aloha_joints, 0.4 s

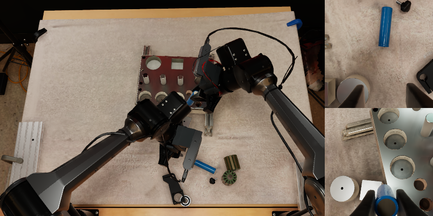R joints 25 95 -77 55 -32 -50, 338 -37 167, 7 61 -79, 96 -24 -11, 18. L joints -47 89 -66 62 16 55, 197 7 134, -7 -31 -95, -94 33 -3, 35. Camera -22 7 992, 36 6 -93, 1 -100 -6
[-0.822, 1.560, -1.152, 1.083, 0.274, 0.966, 0.35, 0.442, 1.650, -1.338, 0.958, -0.554, -0.875, 0.18]

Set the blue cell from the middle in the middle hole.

[-1.038, 1.709, -1.267, 1.210, 0.032, 0.845, 0.36, 0.450, 1.902, -1.746, 1.315, -0.337, -0.842, 0.00]
